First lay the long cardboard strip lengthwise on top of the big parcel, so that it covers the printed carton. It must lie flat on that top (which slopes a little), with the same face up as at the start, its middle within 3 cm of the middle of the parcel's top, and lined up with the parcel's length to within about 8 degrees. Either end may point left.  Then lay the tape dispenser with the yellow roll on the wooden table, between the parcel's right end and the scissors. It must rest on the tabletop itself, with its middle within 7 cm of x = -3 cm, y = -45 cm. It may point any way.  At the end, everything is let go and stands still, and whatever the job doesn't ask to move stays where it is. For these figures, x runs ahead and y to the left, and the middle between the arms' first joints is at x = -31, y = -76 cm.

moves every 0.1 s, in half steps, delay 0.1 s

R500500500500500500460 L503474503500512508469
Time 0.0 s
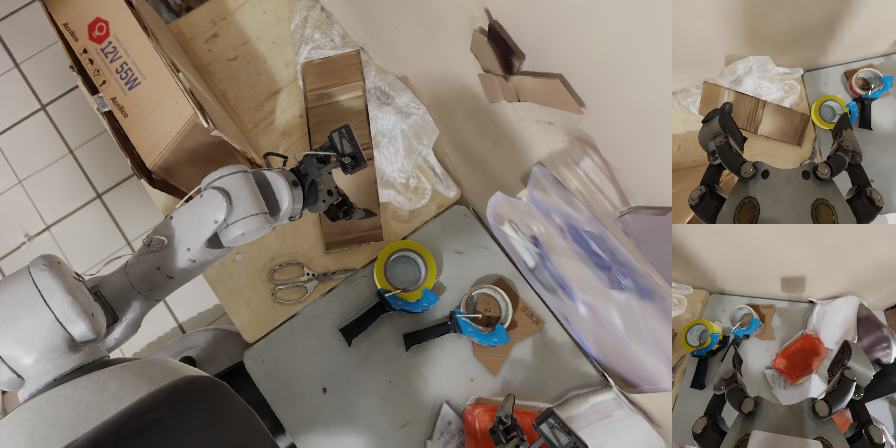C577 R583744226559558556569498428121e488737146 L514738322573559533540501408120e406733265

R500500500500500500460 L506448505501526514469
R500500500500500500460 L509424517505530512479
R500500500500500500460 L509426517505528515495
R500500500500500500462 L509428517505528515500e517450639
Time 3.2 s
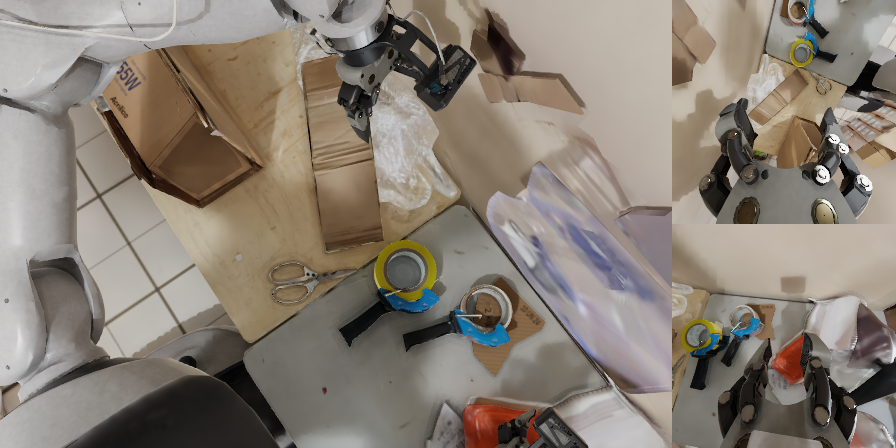C577 R583744226559558556569498428041e488737146 L518680326529593477442498419090e424639326

hold
R498500509503500503500e501500501
R489502536512496505500e505502507
R475502572522492512500e508502515
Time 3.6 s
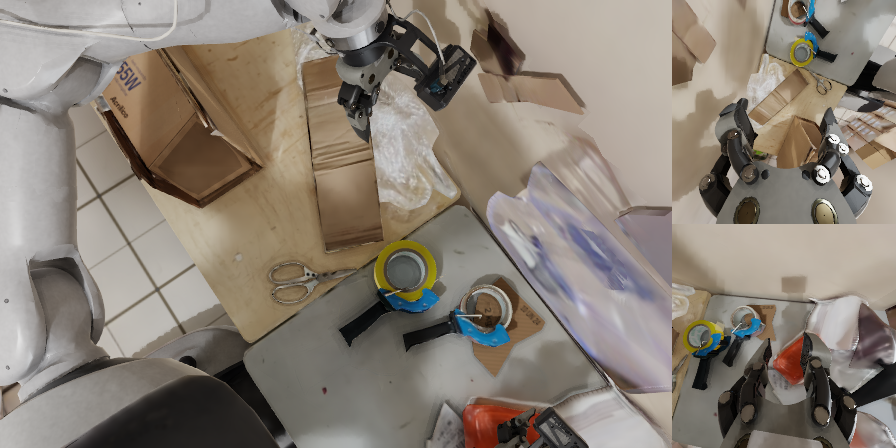C577 R582744229558557558570502429041e489737147 L518680326529593478442499419090e424639326

R460504604529492518500e511504523
R449500629537490525500e514504532
R434500645541488532500e518502537
R426500651540490536500e522502541
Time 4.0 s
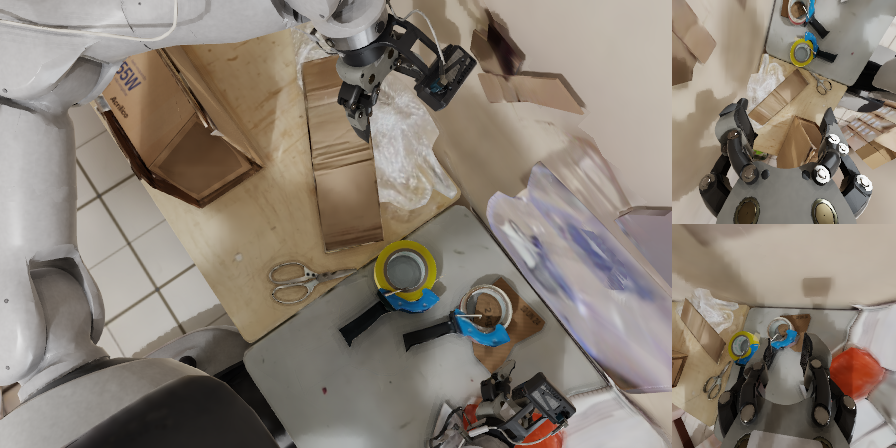C577 R572743254544548576571532438041e491738152 L518680326529593478442499419090e424639326

R413506653536492541500e524500546
R404512648531494547500e524498548
R397522638522496547500e525496550
R393536627512498546500e527494551
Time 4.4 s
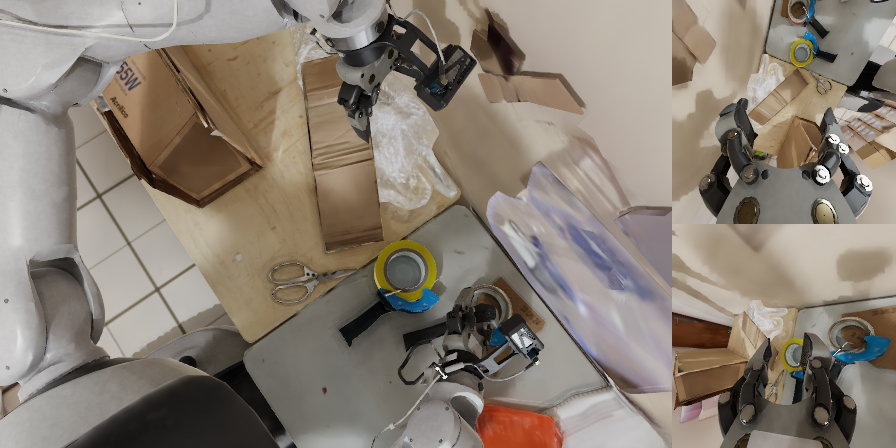C577 R553745283527541587556567451041e496737161 L518680326529593477442499419090e424639326

R387552611502498545500e527492551
R389566591492498541500e525490550
R392578569482498535500e524488548
R401584548475500528500e524486546
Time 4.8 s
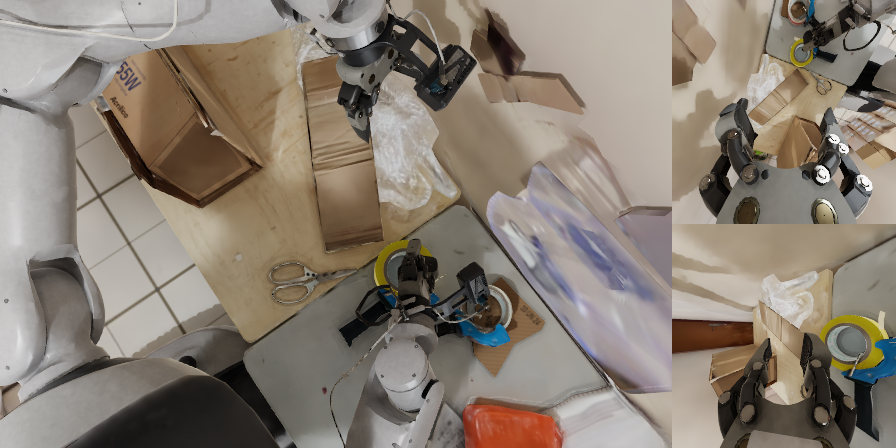C577 R531759302513551585532579448041e501736170 L518680326529593477442499419090e424639326

R411584527471500520500e520486540
R423582511471500514500e516486536
R439574499472500510500e514488532
R456562492475498504500e513490525
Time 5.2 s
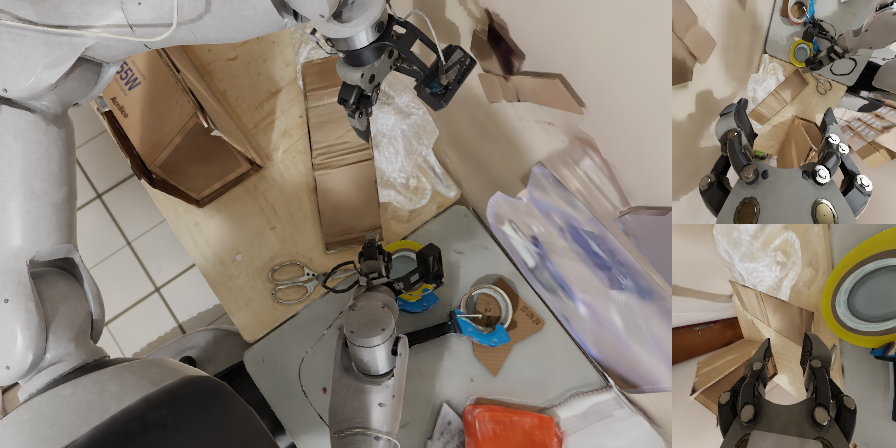C577 R515776304506569572521570432041e504733177 L518680326529593477442499419090e424639326

R470544492482498502500e509492519
R483526495489500501500e505494512
R494510497e503498506
hold
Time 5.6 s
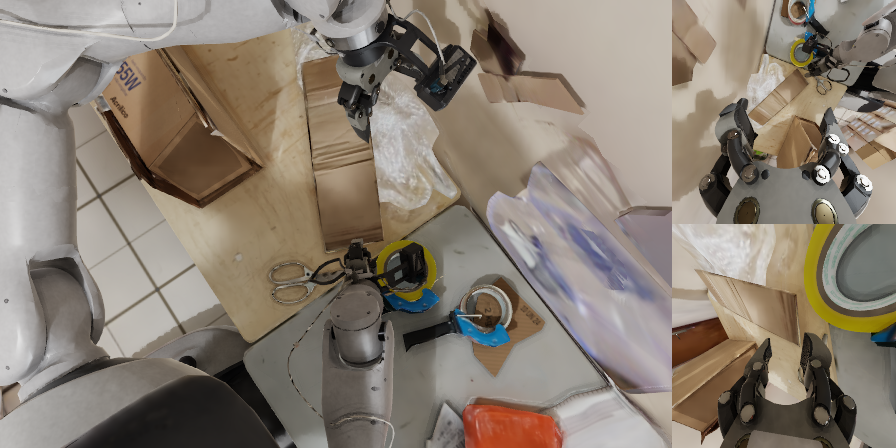C577 R511783303506575566521563426041e505732180 L518680326529593477442499419090e424639326

hold
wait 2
R497518506
R495536512501498499500
R493548523
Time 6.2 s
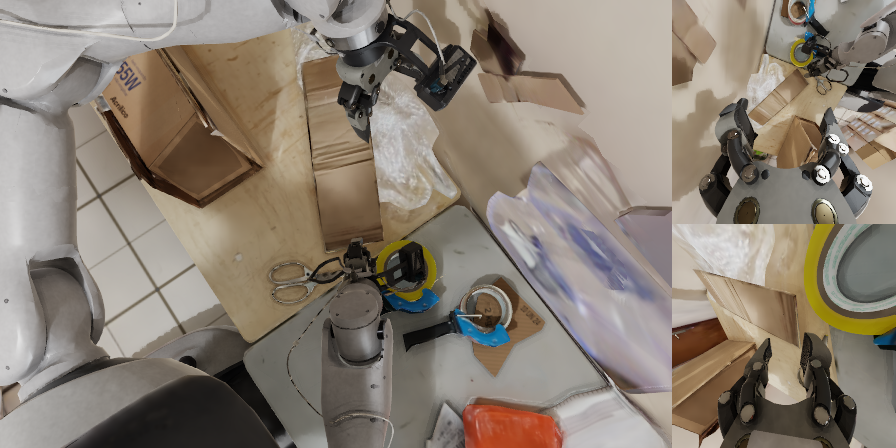C577 R510786304506575566522564426041e505732182 L518680326529593477442499419090e424639326

R493552532499498499500
R493538534
R493528532
R494516527
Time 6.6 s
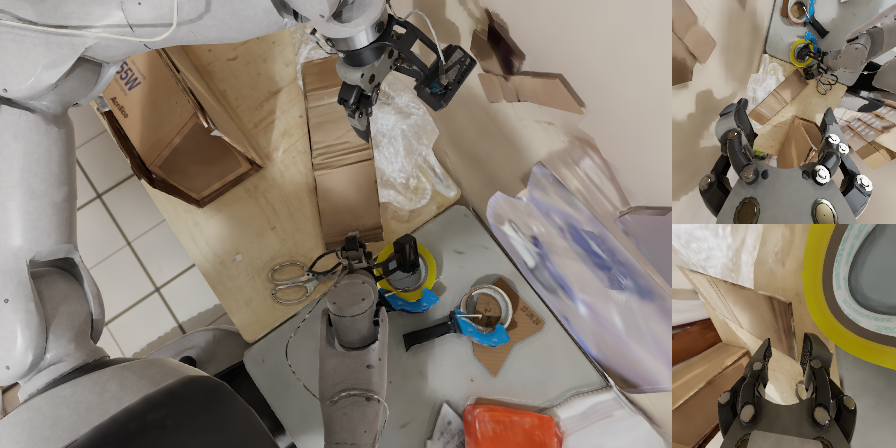C577 R509794310505575566522563426041e503730188 L518680326529593477442499419090e424639326

R495512520
R499508516
R501506511
R499502507501500499460
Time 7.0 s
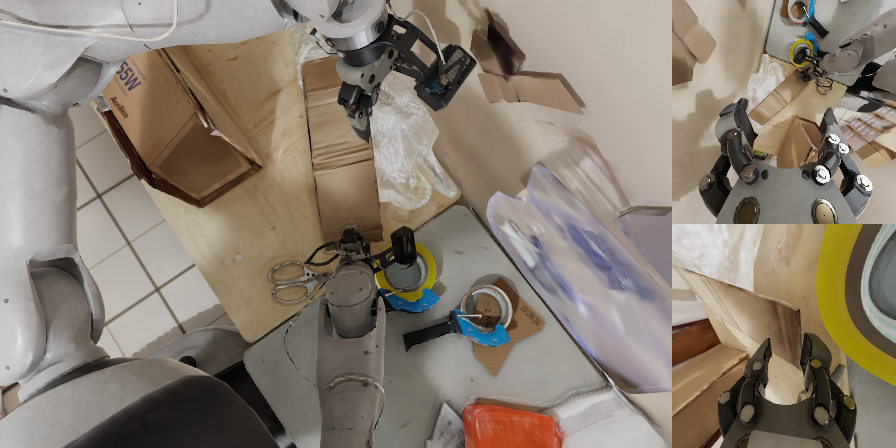C577 R509796313505575566523563426041e502728193 L518680326529593477442499419090e424639326

R500500503503500500460
R500502500500500500471
R501506496499500501472
R501506496499500501473
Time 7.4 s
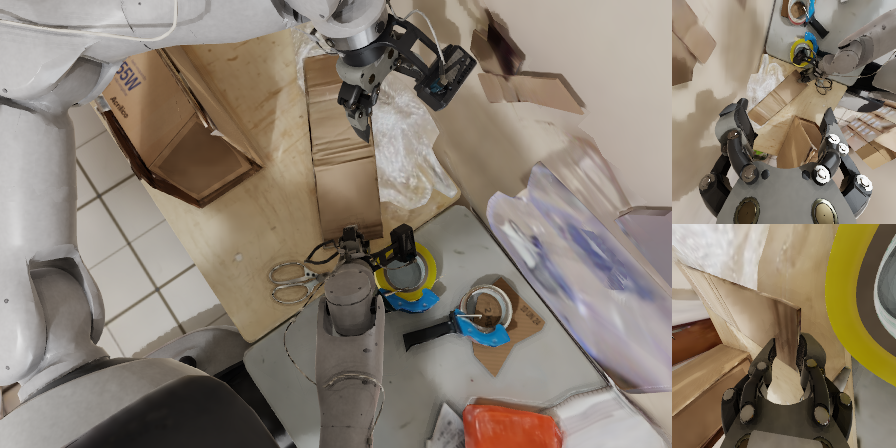C577 R509796314505574567523564427028e502728193 L518680326529593477442499419090e424639326

R501504496499500501473
R501490499514498502490
R500474500531494504490
R501462496537494507476
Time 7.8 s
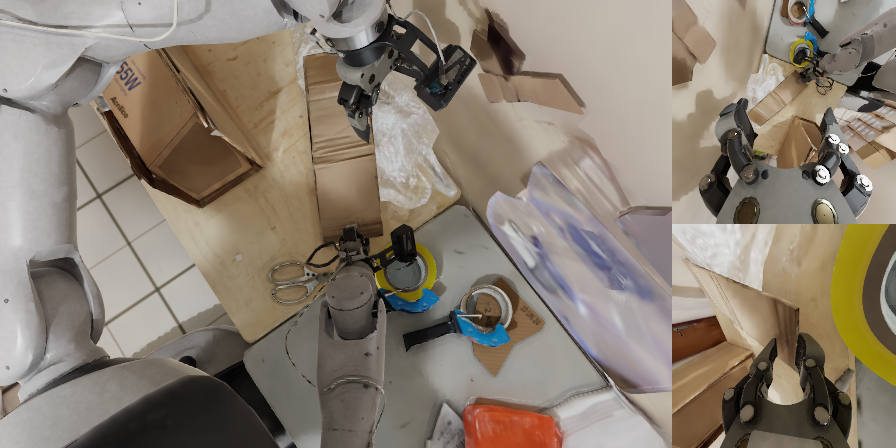C577 R508792315503566575524573435021e502729189 L518680326529593477442499419090e424639326

R504454496536494505480
R503440503538494505483
R500430506538494505486
R498418509538494505489
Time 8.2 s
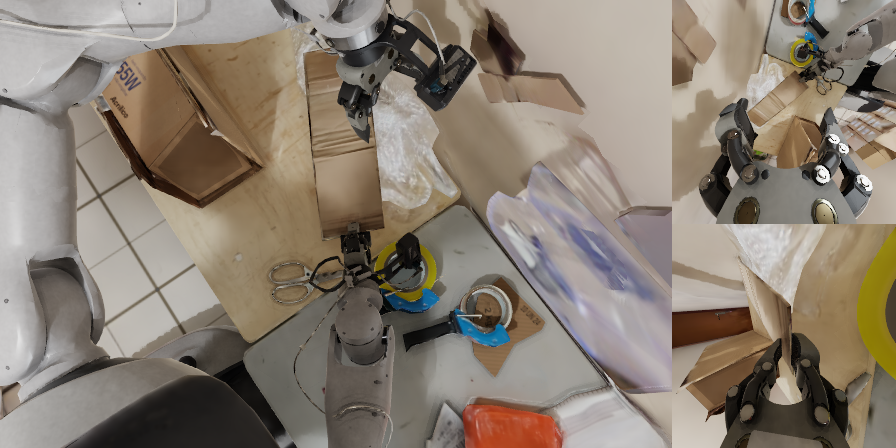C577 R508780316496543590523588459010e504733180 L518680326529593477442499419090e424639326

R496408513538494505491
R489398509538494505493
R485390502538492505495
R477388498538492505500
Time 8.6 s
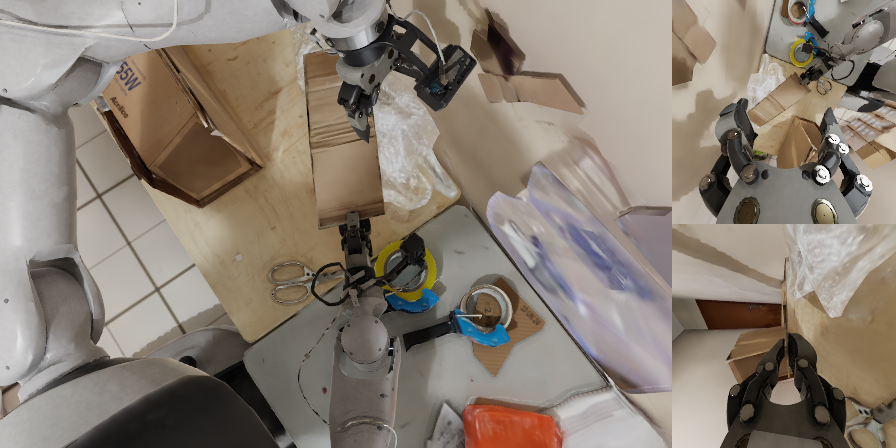C577 R506759317490517598521597486004e504734176 L518680326529593477442499419090e424639326

R480386498538494505500
R476386497524484500500
R476386497511474494497
R483376501507478493497
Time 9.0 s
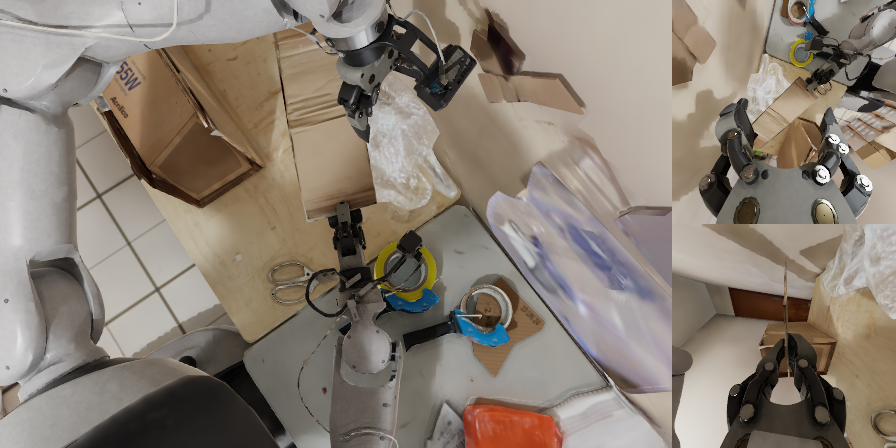C577 R500738317479501598520598504004e506734174 L518680326529593477442499419090e424639326

R485376502505488494497
R479376500507490495497
R476376497507490495497
R487420499506494497497
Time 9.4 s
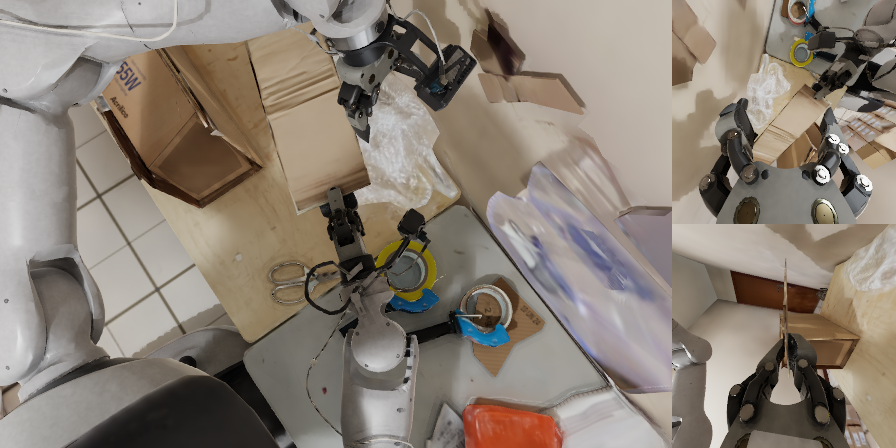C577 R496716317471501596523597506004e511731176 L518680326529593477442499419090e424639326

R494460500506496500497
R497492500
R499494501
R499492501
